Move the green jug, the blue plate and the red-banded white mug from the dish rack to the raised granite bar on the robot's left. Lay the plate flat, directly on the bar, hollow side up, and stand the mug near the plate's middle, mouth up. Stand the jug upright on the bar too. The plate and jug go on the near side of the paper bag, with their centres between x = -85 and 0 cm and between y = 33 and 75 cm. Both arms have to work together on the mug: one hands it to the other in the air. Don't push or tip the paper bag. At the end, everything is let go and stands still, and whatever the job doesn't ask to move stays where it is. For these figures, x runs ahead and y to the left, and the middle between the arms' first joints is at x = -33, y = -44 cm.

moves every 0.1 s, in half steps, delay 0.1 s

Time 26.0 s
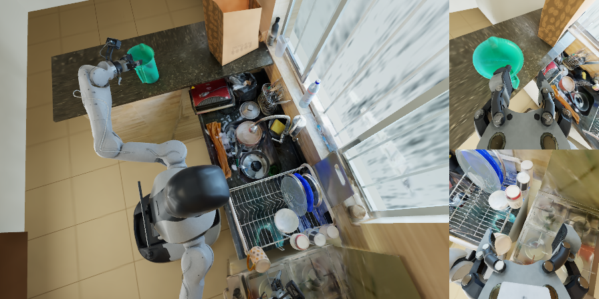C571 R573767187565558549562497421121e463764140 L393724446550546573586477455048e371730329

L561504461510524499500
L560506463510524499500
L560506463508522498500
L561506461507522500500
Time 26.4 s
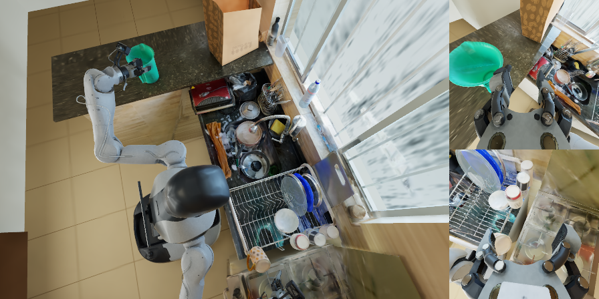C571 R573767187565558549562497421121e463764140 L405726438562542566577480440048e369735326

L560508463507522500500
L560510463508522498500e494538498
L561512461508524498500e494540501
L560512463507524500500
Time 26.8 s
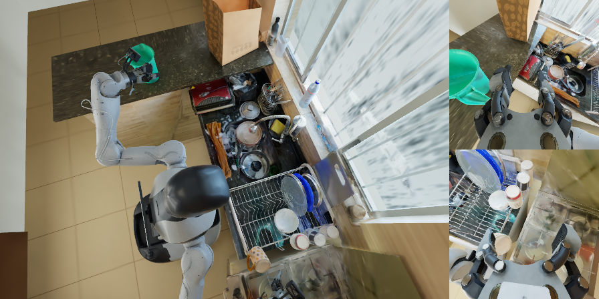C571 R573767187565558549562497421121e463764140 L418727430573538558566484427048e368741325

L562512464507522500500
L563514462507522500500
L560514463507522500500
L559514462507522500500
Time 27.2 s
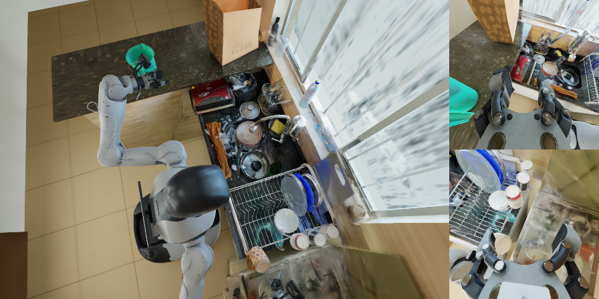C571 R573767187565558549562497421121e463764140 L430730422581535547554488417048e368746325

L561516461506524499500
L562518464506522499500
L562518464506522499500e498538521
L561518461506524499500e501540524
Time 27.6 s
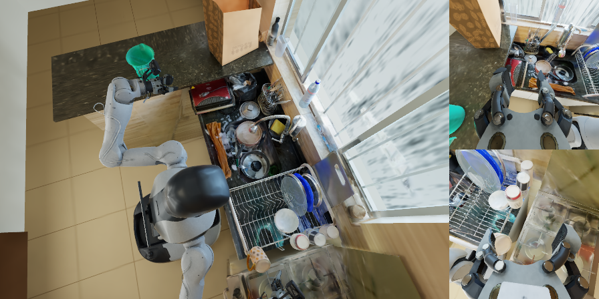C571 R573767187565558549562497421121e463764140 L443733415588533535540492409048e367751327

L560514463507522500500
L560516463507522500500
L562518460506524499500
L560518463506524499500
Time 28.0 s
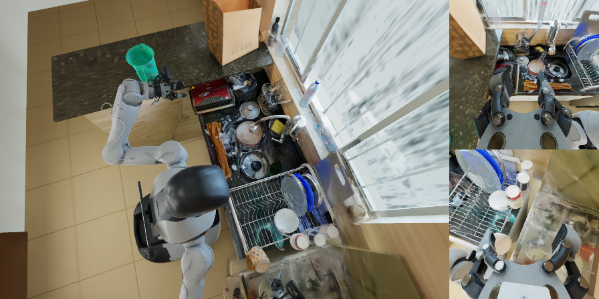C571 R573767187565558549562497421121e463764140 L455736407592531522524497403048e368757332

L560518463507522500500e507534540
L561518461506522502500e509538544
L561514459507524500500
L560514460507524500500
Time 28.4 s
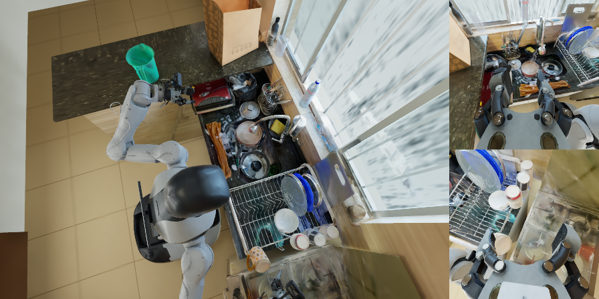C571 R573767187565558549562497421121e463764140 L467739399595531508508502400048e369762340

L561516461506524502500
L560516460506524502500
L560514460507524500500e520522556
L561514459509524501500e524524561
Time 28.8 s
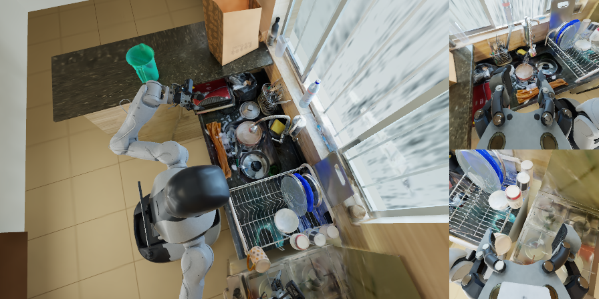C571 R573767187565558549562497421121e463764140 L479742391595532494491507401048e372764349

L561512459509526501500
L561512459506526502500
L561514459508524503500
L559514457509524501500
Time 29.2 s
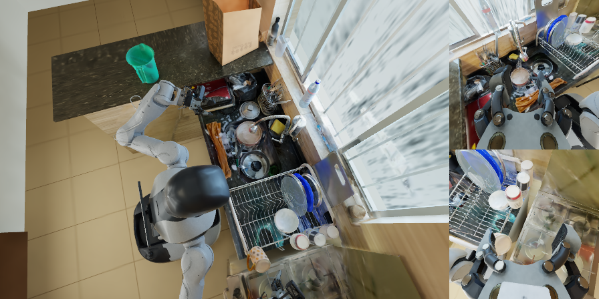C571 R573767187565558549562497421121e463764140 L492745383592534480474513404048e377765361

L559512457509524501500
L559512457508524503500
L557510456509524504500
L558510459511522502500e549492561
